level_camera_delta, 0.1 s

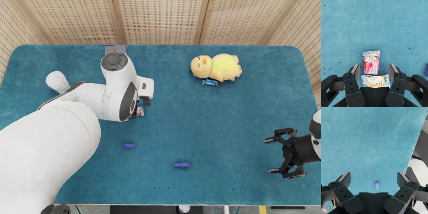R 342 709 104, -49 87 -3, -5 -6 -100, 85. L -114 792 309, 4 100 0, -3 0 -100, 55. Camera 858, -2 93 36, 100 2 0

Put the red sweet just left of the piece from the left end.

R510498501499497501500 L498517510500498504501
